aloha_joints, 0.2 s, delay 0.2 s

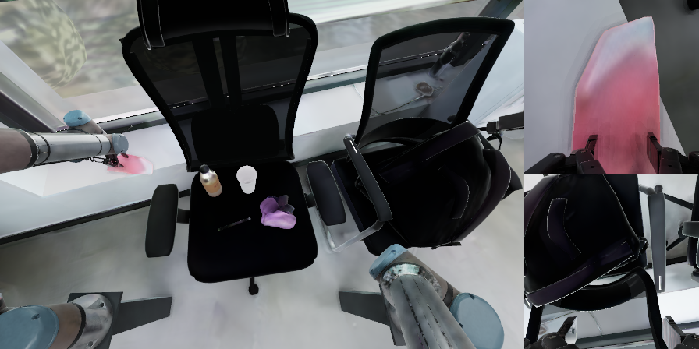R joints 44 -126 109 -95 -71 -42, 375 -572 600, 48 -2 -88, 0 100 -2, 88. L joints 92 -40 91 -141 -90 -79, 662 658 40, -1 0 -100, -99 14 1, 54. Camera 88 -30 950, 47 -2 -88, -3 -100 0
[1.612, -0.694, 1.595, -2.460, -1.576, -1.382, 0.61, 0.767, -2.199, 1.911, -1.653, -1.239, -0.732, 1.00]

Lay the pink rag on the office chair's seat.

[1.608, -0.681, 1.586, -2.467, -1.576, -1.384, 0.62, 0.767, -2.199, 1.911, -1.653, -1.239, -0.732, 1.00]
